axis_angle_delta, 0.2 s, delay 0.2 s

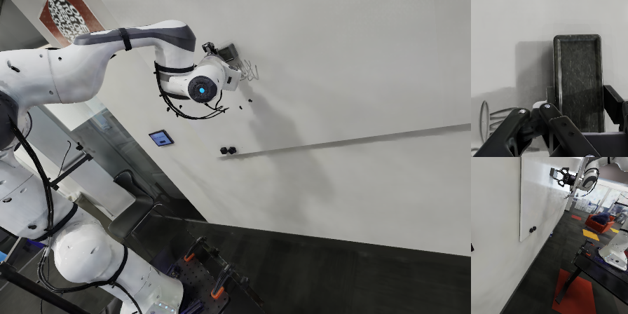R 693 101 734, 71 70 2, 3 -5 100, 48. Camera 192 -661 829, 36 81 -47, 66 -57 -48

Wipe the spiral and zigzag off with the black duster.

position: 3.1 -5.1 -6.6; rotation: -0.78 -0.62 -0.13 1.3; gripper: 0.8
